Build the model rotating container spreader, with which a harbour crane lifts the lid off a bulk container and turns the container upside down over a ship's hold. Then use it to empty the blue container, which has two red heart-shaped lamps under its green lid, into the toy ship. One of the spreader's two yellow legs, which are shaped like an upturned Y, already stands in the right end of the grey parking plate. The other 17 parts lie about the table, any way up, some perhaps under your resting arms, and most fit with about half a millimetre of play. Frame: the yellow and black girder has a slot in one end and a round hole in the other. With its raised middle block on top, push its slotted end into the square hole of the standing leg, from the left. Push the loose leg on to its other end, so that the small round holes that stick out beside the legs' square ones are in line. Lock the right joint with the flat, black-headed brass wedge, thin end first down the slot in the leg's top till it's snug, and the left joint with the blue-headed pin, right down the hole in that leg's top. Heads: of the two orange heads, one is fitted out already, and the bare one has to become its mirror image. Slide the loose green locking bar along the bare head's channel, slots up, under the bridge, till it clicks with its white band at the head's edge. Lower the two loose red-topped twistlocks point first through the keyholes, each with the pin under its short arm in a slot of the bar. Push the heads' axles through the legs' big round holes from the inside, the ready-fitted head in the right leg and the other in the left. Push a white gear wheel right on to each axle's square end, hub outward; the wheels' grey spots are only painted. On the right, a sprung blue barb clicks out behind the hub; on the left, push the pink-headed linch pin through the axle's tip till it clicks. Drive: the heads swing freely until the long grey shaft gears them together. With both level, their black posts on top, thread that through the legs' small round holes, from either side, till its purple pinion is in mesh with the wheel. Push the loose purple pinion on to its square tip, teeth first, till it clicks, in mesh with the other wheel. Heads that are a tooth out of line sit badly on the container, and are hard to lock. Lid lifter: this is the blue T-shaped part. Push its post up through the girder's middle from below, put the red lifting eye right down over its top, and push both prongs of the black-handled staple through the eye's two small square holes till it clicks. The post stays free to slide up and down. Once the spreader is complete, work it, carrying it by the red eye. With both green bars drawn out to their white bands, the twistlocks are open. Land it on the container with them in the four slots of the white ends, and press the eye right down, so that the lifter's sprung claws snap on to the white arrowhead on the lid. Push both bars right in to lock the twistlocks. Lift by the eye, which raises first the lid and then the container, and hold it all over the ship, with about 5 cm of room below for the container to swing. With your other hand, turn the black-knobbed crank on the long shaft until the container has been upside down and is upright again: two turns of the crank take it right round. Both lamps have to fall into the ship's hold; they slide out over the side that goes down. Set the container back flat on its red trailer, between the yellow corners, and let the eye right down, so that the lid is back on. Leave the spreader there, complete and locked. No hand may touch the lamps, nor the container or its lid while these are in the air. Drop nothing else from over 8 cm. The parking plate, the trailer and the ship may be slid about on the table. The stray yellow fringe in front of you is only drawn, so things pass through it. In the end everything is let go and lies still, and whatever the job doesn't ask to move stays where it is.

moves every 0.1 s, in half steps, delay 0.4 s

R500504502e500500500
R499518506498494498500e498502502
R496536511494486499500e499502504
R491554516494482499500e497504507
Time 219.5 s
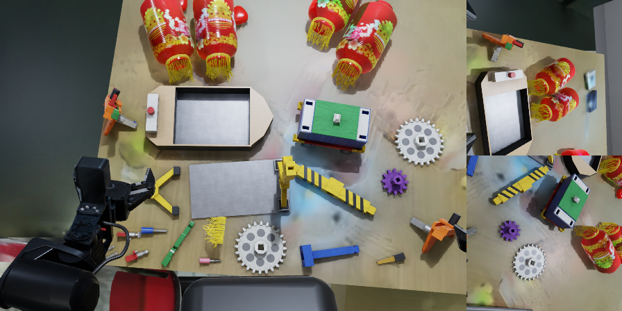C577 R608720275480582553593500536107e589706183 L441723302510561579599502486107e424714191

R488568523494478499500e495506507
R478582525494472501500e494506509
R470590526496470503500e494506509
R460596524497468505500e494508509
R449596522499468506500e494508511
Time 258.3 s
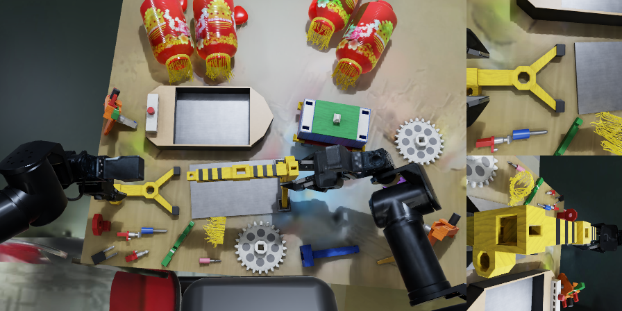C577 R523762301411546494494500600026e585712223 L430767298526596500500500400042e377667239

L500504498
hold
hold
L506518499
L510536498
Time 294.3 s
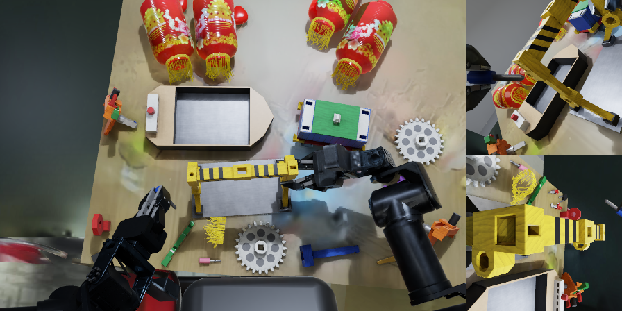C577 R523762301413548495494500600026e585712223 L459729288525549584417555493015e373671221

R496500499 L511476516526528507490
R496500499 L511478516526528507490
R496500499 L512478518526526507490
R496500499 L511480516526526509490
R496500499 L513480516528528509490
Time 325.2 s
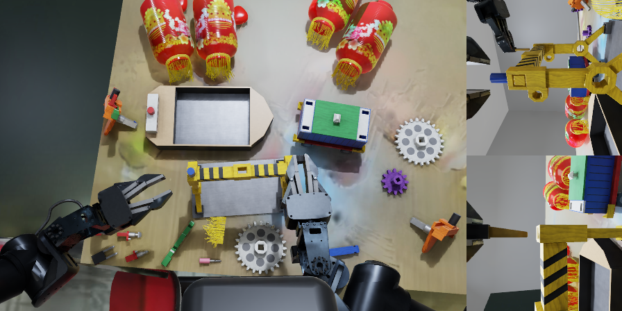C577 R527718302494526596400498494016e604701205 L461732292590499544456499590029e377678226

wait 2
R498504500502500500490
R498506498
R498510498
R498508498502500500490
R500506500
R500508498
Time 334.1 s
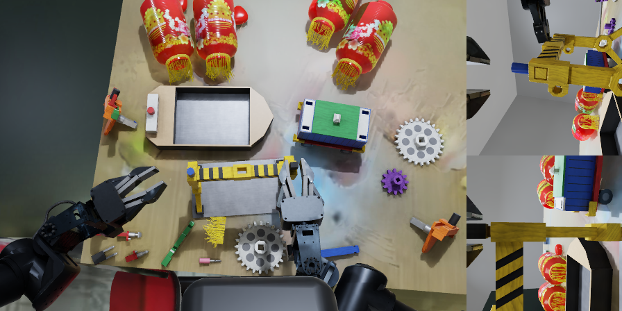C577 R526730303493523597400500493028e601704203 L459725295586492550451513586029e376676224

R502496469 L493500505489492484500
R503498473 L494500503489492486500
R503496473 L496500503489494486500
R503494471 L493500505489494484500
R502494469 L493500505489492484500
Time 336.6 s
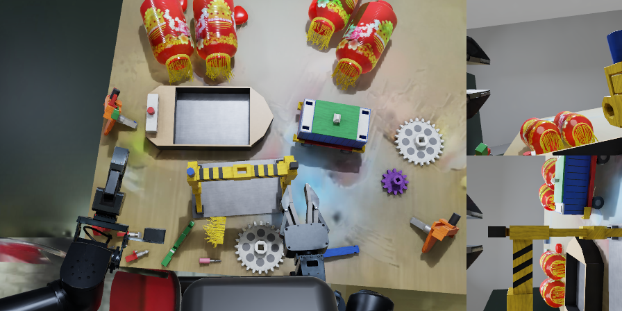C577 R526727289493523597400500493029e606699199 L437732310521490597483597514029e380685218

L486518511483486477500
L492510510488490482500
L490508510491490483500
L488518511485488476500
L492510510490490482500
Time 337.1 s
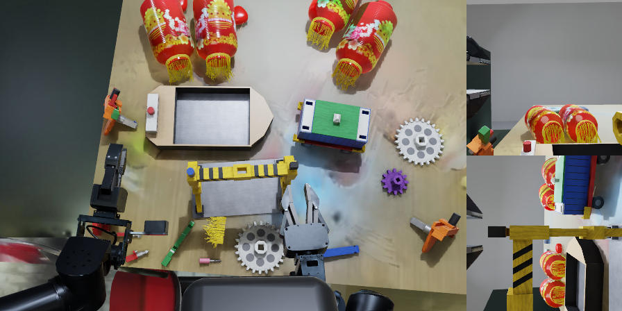C577 R526727289493523597400500493029e606699199 L434736313510499599500600501029e380685217

L490508512491490483500
L488518512486488478500
L490512510490490482500
Re504498509 L490512510490490482500
Re504498509 L488518511486488478500
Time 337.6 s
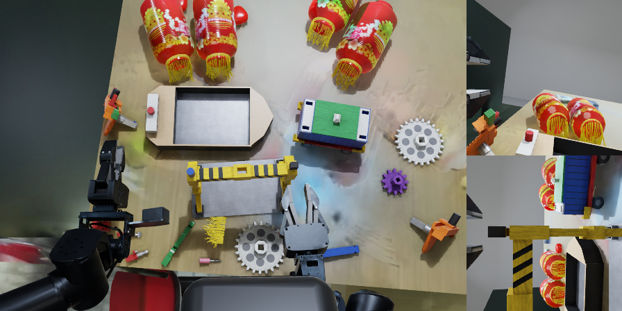C577 R526727289493523597400500493029e606699199 L431740315501509600517598491029e381686216

L488512512488490482500
L490514512490490482500
L488520511486488480500
L488518511488490482500
L488516512490490482500
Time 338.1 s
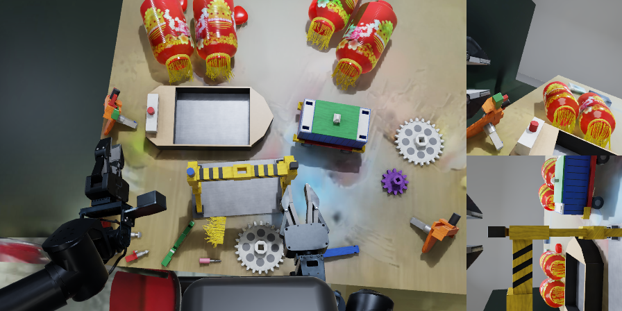C577 R526727289493523597400500493029e607698200 L428744317494522597535592482029e381687216

L488522511486488480500
L488520511488488482500
L486520513489490484500
L488524511488490482500
L486522513488488480500
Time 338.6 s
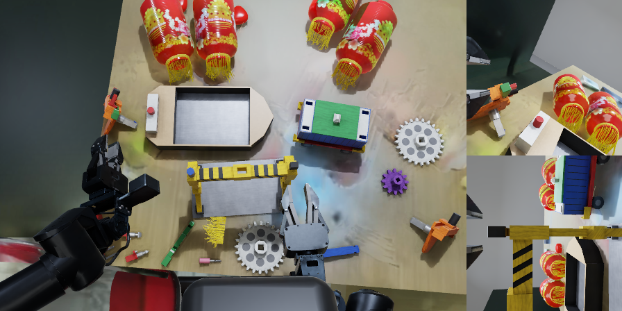C577 R526727289493523597400500493029e607698200 L425749319490533594550583476029e382688215

L491514508493492487500
L491512508494494491500
L493522505491492487500
L490524510491490483500
L492520512491492485500
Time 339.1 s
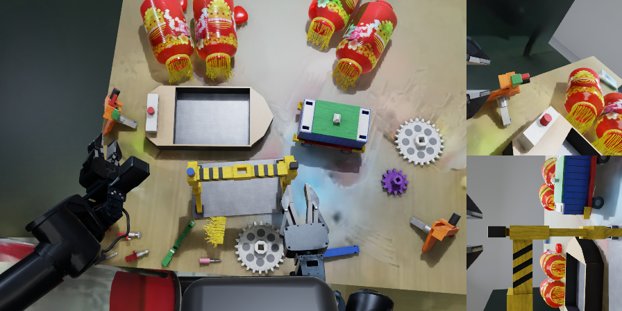C577 R526727289493523597400500493029e607698200 L422755322488546588565570472029e383690216

L492518510494494489500
L494518509494494491500
L495518507494494491500
L495516507497494493500
L495514507497496493500
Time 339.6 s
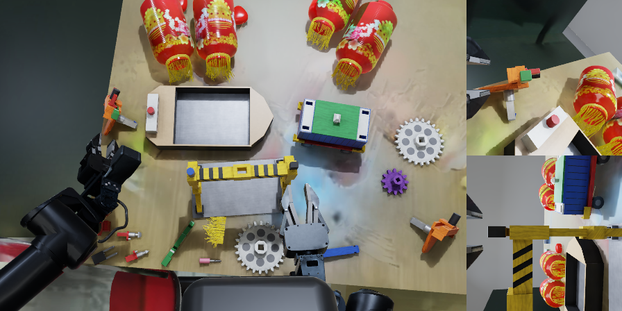C577 R526727289493523597400500493029e607698200 L420760323488554584574561472029e385692216

L497514505497496493500
L497508507497496494500
L499510504
L499508504499498496500
L499508504
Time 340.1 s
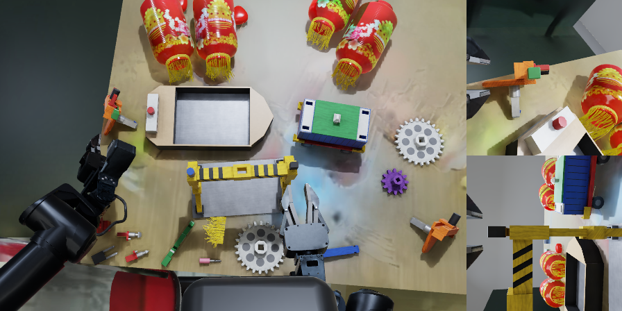C577 R526727289493523597400500493029e607698200 L418766324488559580580553473029e387694217

L501508504
Re504498509 L500508502498498498500
Re504498509 L502508502
L502506502499500496500
L500506502
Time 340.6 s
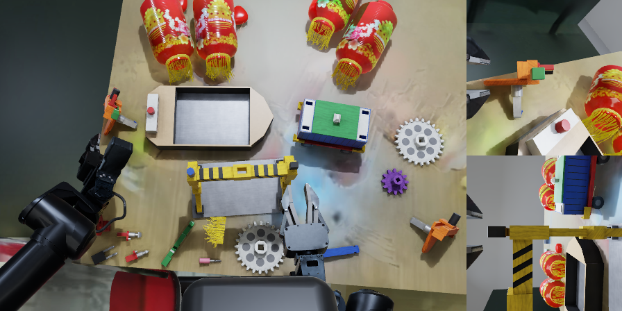C577 R526727289493523597400500493029e607698200 L418768325489560579582550473029e388695217

L498506502500498498500e507510497
L498508500e509510496
L502508500497498496500
L500508500
L498506502
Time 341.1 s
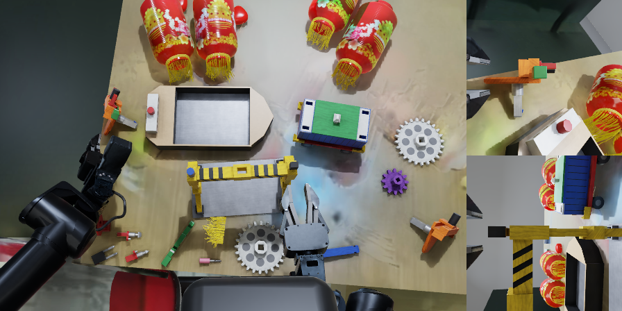C577 R526727289493523597400500493029e607698201 L418769325489561578583549473029e388696217

L499504504
L501504504500500498500
L502506502
L502504502
L504502501
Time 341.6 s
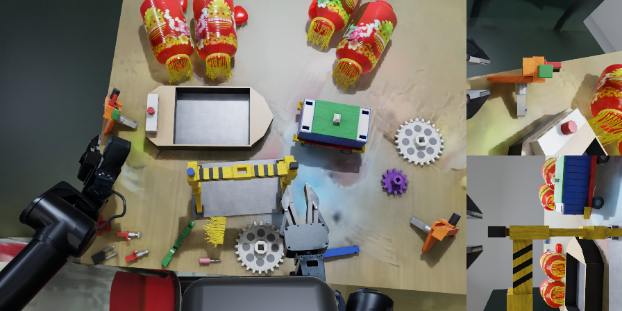C577 R526727289493523597400500493029e607698201 L417771325489563577584547474029e389697217

L504500501
hold
hold
hold
hold
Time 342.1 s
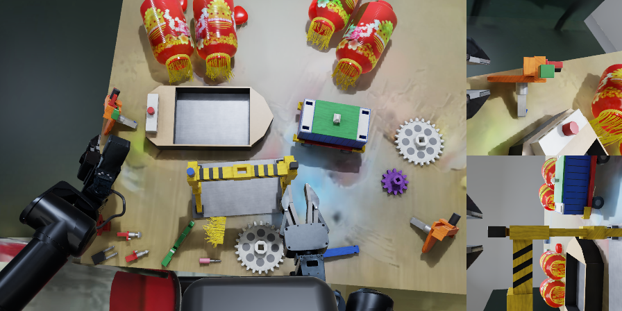C577 R526727289493523597400500493029e607698201 L417772325489563577584547473029e390697217

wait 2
L499512515500498498500
L497522529
L497526535
L497526535498498500500
L496524531
L496520529
L495520527
L497520527
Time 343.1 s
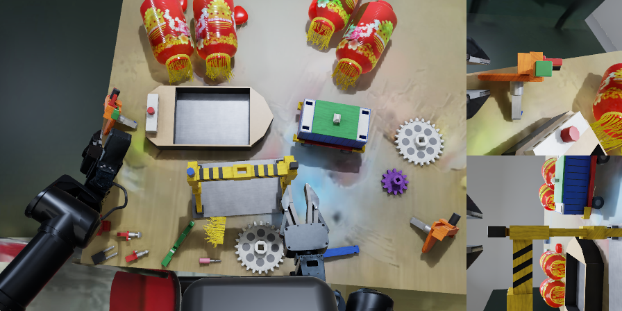C577 R526727289493523597400500493029e607698201 L417776330490563577585546474029e393700220

L498514519
L498508513
L498506509
L500506508
L499504504500500500470
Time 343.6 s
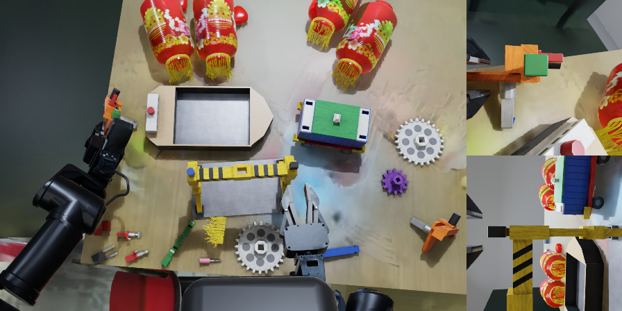C577 R526727289493523597400500493029e607698201 L416782337489564576585546474029e398703227

L500502502500500500470
L498500500500500500482
L500500500500500500491
L500500500500500500490
L500500500500500500490
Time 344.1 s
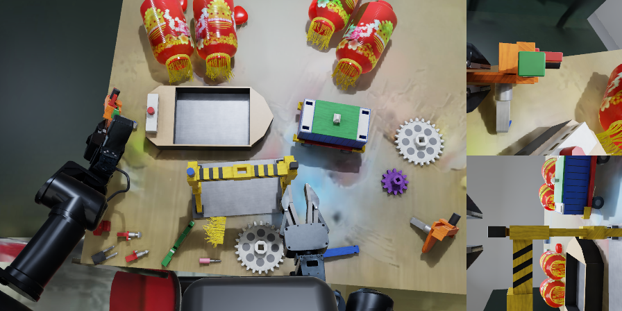C577 R526727289493523597400500493029e607698201 L416783339489564576585546474014e400703229

L500490500
L500480500
L498462500
L494450501
L494444503
L494444503
L494466503
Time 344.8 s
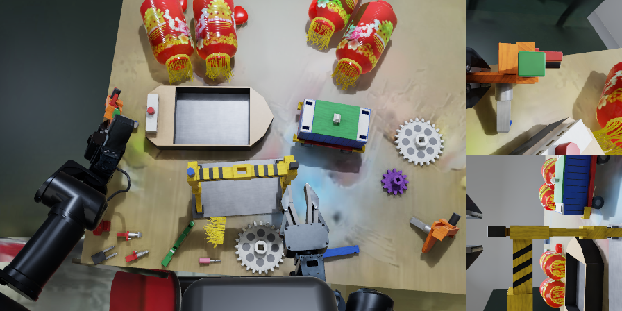C577 R526727289493523597400500493029e607698201 L417781339490564576585545473010e399703228

L494486503
L496498501
L496496501
L496498501
L496496501
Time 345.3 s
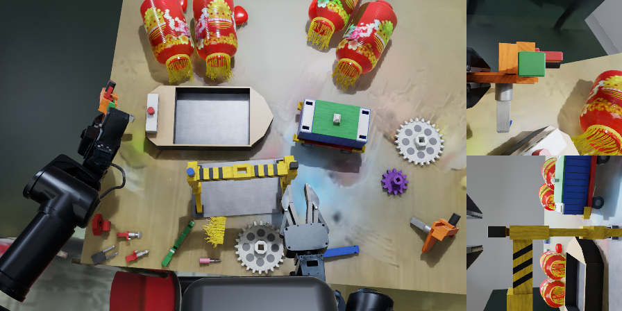C577 R526727289493523597400500493029e607698201 L416771339490564576585545474010e395700227

L496496501
L496496501
L496498501
L494498501
L496498501
L496498501
L496498501
R512500500498500500526 L496498501
R523500502498500500526 L496498501
R529498503500500500518
R527500501500498500505
R516502499
R513500502498500502500
R515500503497498505500
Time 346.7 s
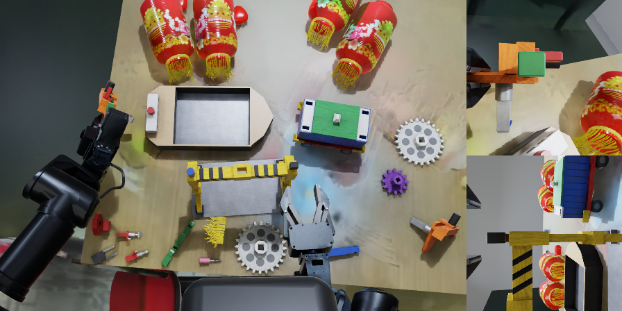C577 R529727290493523597400499493052e609696201 L416771339489564576585546474010e394699227

R518498507
R517498505498498500500
R513498504
R513498504498500502500
R511500504
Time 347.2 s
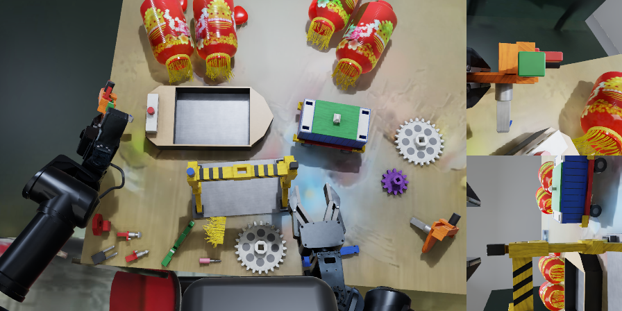C577 R533727290491524597400497492055e613692202 L416771339489564576585546474010e394699227

R511498504498498502500
R509500502
R509498502
R508500500498500502500
R509500502
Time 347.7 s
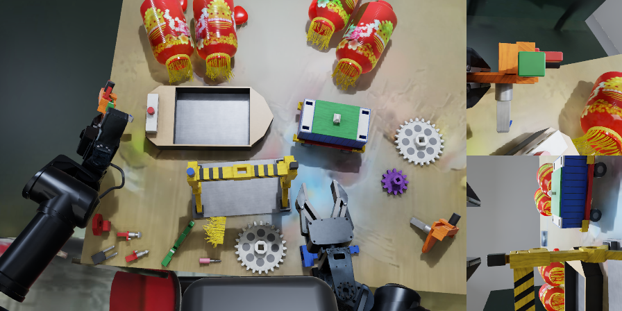C577 R537727292490526596401495491055e616689202 L416771339489564576585546474010e394699227

R506500501
R504500501498498502500
R504500501
R507498503
R506500501
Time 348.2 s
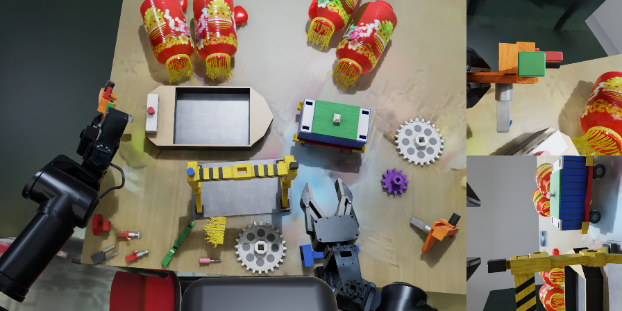C577 R539726292489526596401494491055e618686203 L416771339489564576585546474010e394699227

R506500501
R506500501
R506500501498498502500
R504500501
R507500503
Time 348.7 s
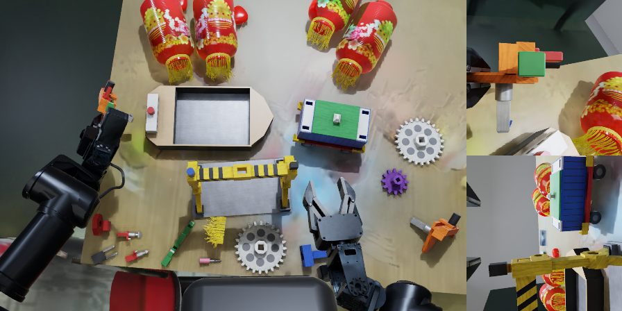C577 R540726293488527596401493490055e619685203 L416771339489564576585546474010e394699227

hold
hold
hold
hold
R500502500e500502500
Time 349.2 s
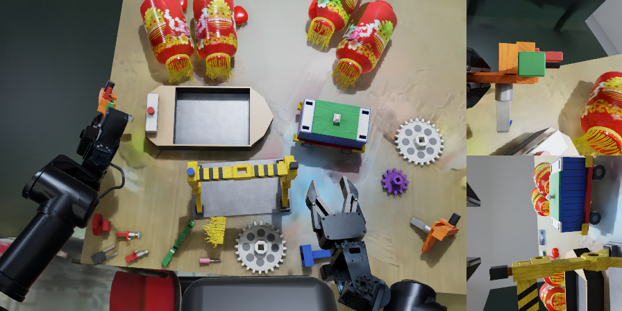C577 R541726293487527595401492489055e620683204 L416771339489564576585546474010e394699227

R503502507498504502500e498504502
R507502517495506505500e497506507
R509498527493508507500e496508511
R511494535493512507500e495510517
R510492541492514510500e492514522
R507492546491514514500e490516524
R507490548491514516500e489516529
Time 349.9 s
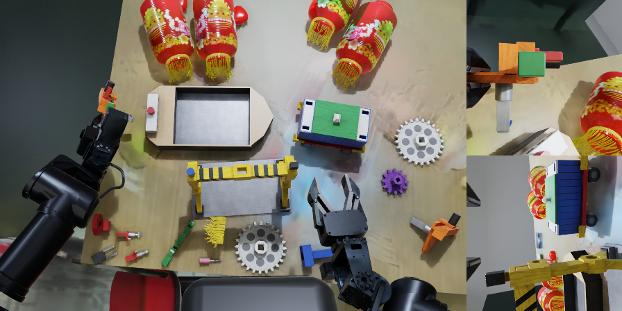C577 R543727295489530595401490491055e620683204 L416771339489564576585546474010e394699227

R506488552489516516500e490516532
R502484553485516519500e489516537
R496478552486512521500e488514541
R489474551484510521500e488512543
R483472548482510522500e485512548
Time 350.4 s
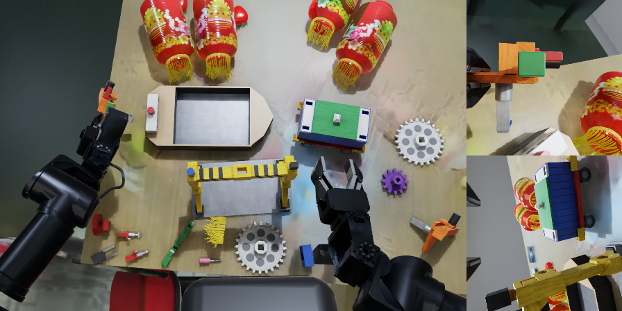C577 R546728304497541591403478507055e618687210 L416771339489564576585546474010e394699227

R474462546484508523500e484510552
R465458541482504524500e484506552
R460452536482500524500e484504554
R455444531482498524500e484500554
R449440522482496524500e484498554
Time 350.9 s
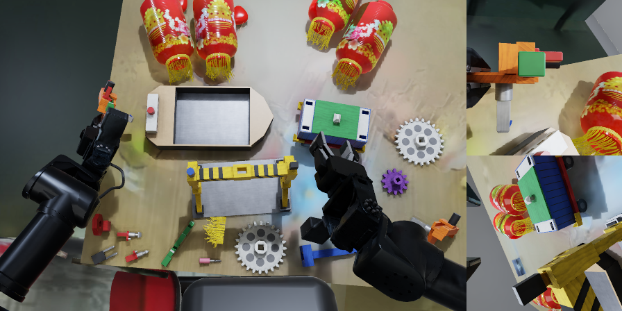C577 R544726315497557582410463523055e615690220 L416771339489564576585546474010e394699227

R444434517484492523500e484494554
R443430509486488521500e484490554
R444428503485486519500e484488552
R444426497485484519500e483486550
R447424492489484516500e485484548
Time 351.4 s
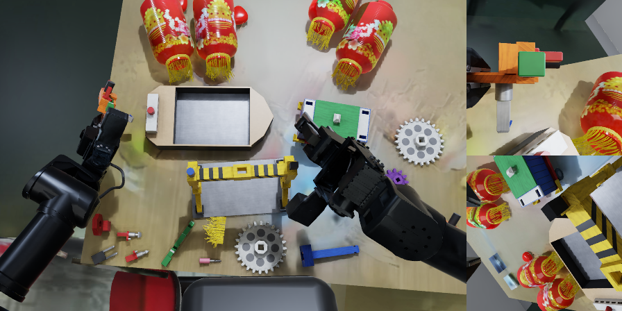C577 R534718320484570570419451531055e612690231 L416771339489564576585546474010e394699227

R453426489491484514500e484484546
R454430482490482512500e486484541
R460434481492484510500e487484537
R466440482494484509500e490484532
R472450481496486509500e491486526
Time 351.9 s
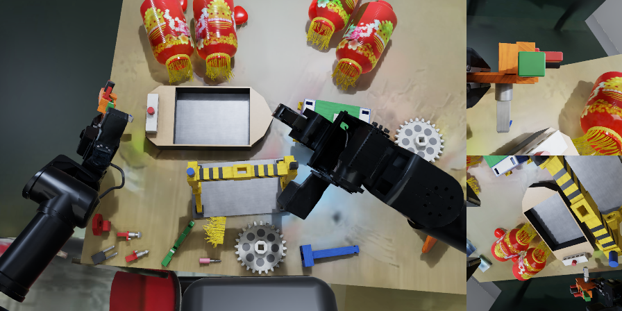C577 R520703318464576554425442531055e608688243 L416771339489564576585546474010e394699227

R481460485497490505500e494488520
R485470487498492502500e493490518
R489478494500494502500e496494511
R493490497e497498505
R498494500
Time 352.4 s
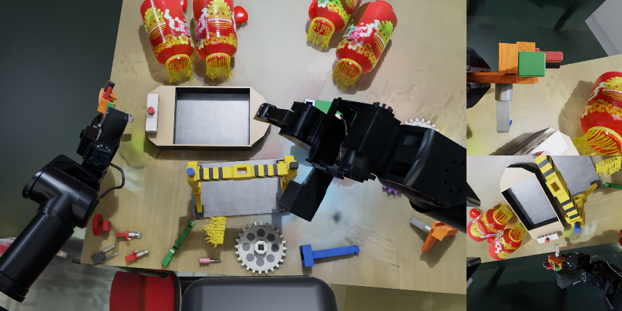C577 R510688312449576539426438526055e605684251 L416771339489564576585546474010e394699227

hold
hold
hold
hold
hold
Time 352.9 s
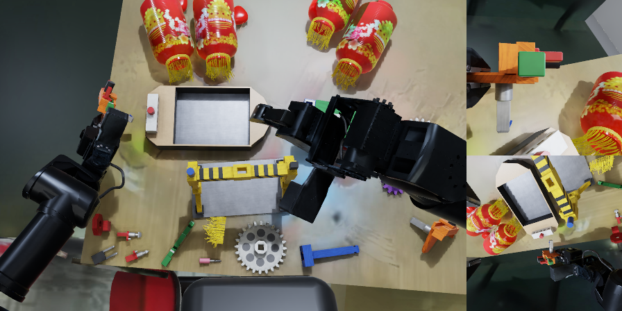C577 R509685310447576537426437524055e605683253 L416771339489564576585546474010e394699226

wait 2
L503484483
L505470464
L516446448504504501490
L529428437508506500490
L545418447514512499490
L553418457518516499490
L564418473524518497490
L571416486528520497490
